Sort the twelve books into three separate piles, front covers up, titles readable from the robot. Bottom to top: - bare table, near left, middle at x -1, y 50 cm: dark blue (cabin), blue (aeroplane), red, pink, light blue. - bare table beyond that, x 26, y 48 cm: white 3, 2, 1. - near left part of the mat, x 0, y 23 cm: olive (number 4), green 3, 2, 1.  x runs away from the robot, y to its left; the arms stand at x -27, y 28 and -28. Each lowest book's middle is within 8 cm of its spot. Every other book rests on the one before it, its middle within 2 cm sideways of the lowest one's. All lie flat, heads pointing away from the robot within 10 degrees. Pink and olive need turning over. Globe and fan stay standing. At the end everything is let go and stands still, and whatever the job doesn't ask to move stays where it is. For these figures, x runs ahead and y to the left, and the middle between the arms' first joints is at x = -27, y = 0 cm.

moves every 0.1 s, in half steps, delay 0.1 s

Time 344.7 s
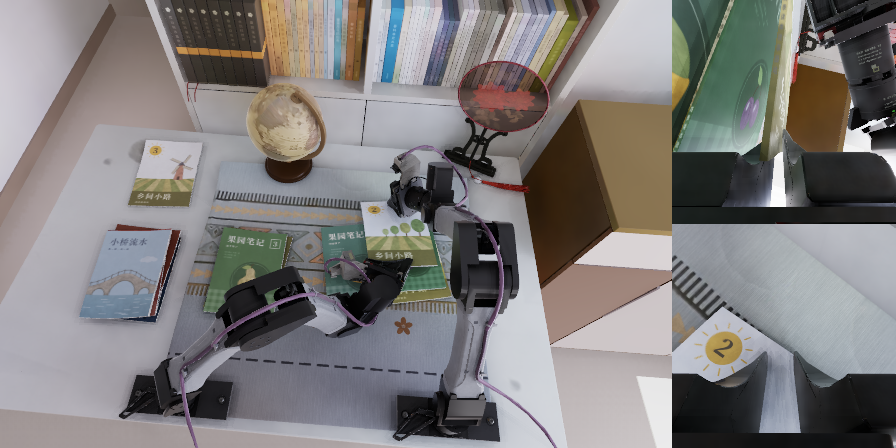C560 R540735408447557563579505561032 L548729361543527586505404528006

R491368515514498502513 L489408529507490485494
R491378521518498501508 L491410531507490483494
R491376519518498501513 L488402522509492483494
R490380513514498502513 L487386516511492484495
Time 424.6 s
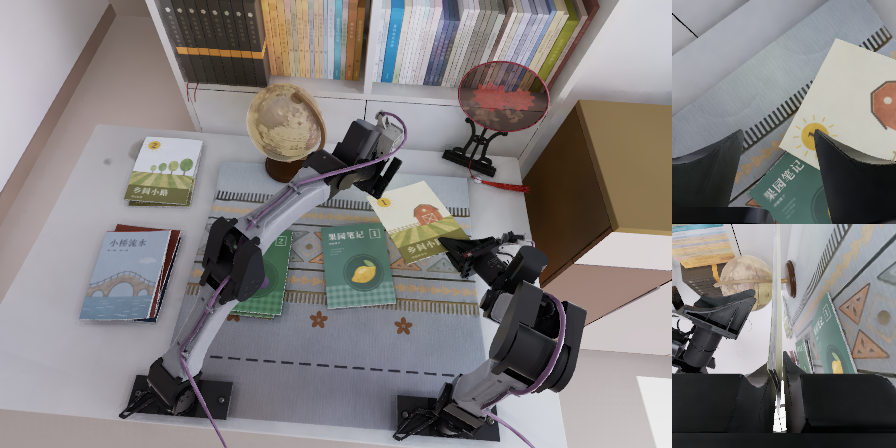C560 R565712366452521585505598479004 L526706403550566556575499434069

L498510500
L498508500
L498508500
L498506500
L498506500
L498506500
L498506500
L500504500
hold
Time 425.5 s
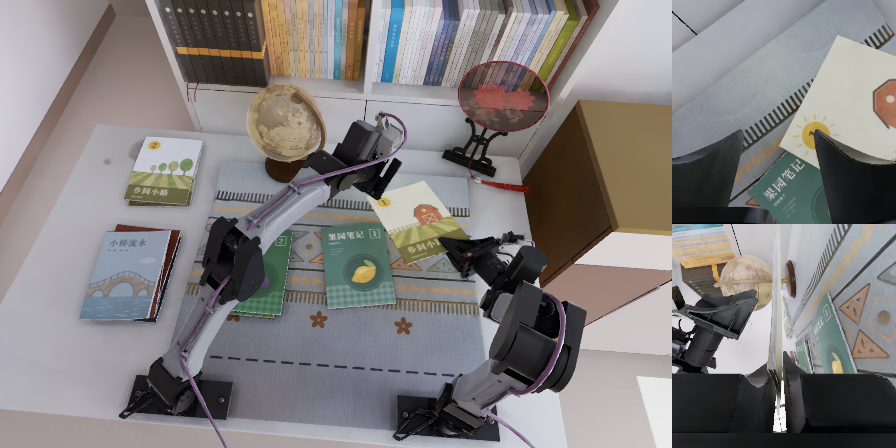C560 R565712366452521585505598479004 L526707403550566556575499434069

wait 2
R507498509498516498497 L489478516499486494500
R510496516495532495497 L479458531500472488500
R514496516490544496497 L472438546503460480500
R516498515488550498497 L464436557506452477500
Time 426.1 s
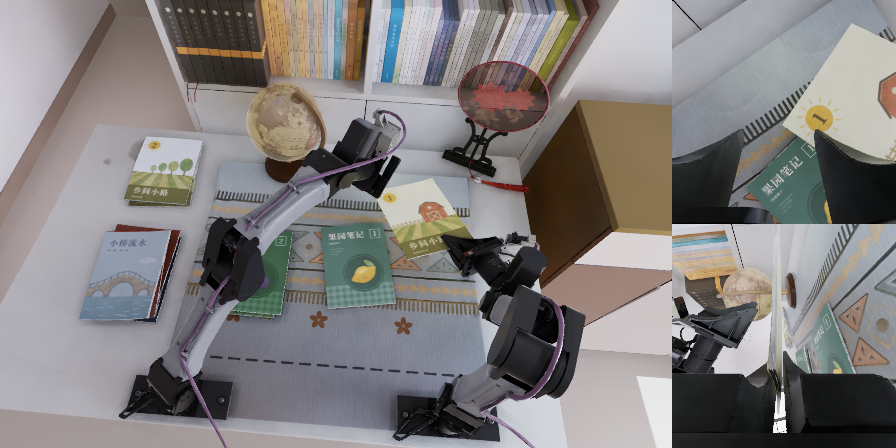C560 R567710368463522590506598479004 L525702404547564560580496441069

R525504510486554500497 L452450561504448476500
R532508503486556502497 L443454564504446476500
R537506496486558502497 L439450565506446477500
R540506490486558502497 L439444563508446475500
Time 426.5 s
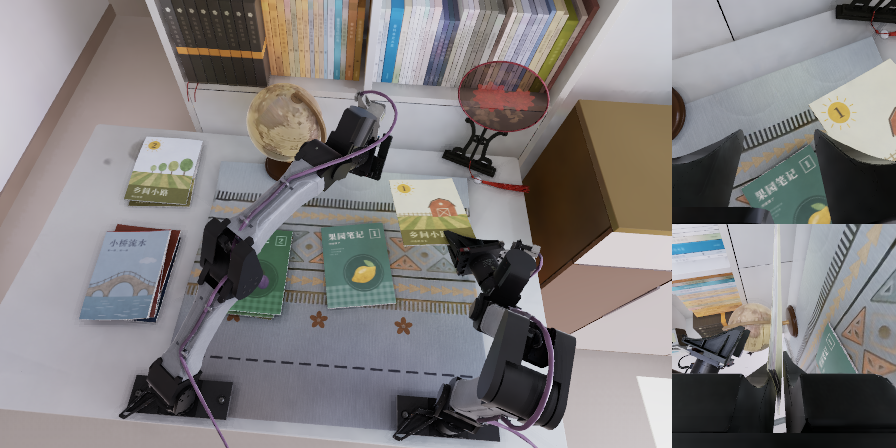C560 R570708368487527595501596473004 L519695411538559571591488461069

R543504483488558502497 L435446560510446473500
R546502477488560500497 L434454558508448473500
R550504470488560500497 L428448555511448471500
R551502464490560500497 L426438553513450470500
